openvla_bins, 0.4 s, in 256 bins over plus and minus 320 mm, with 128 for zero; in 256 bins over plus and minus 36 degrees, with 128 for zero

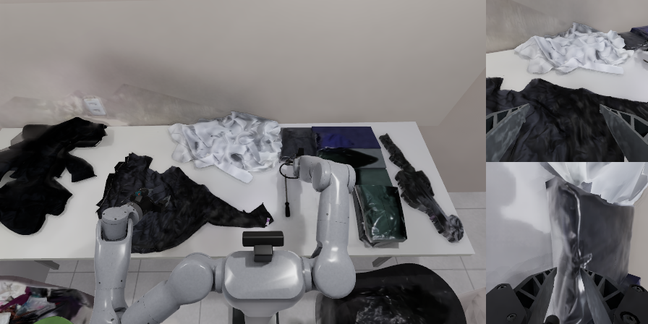R 281 -11 1472, 8 -17 98, 5 -98 -17, 26. L -338 135 1176, 33 -31 89, 93 30 -24, 83. Camera 1247, -2 -56 -83

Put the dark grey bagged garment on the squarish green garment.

126 126 124 128 128 128 0 128 128 128 128 128 128 255
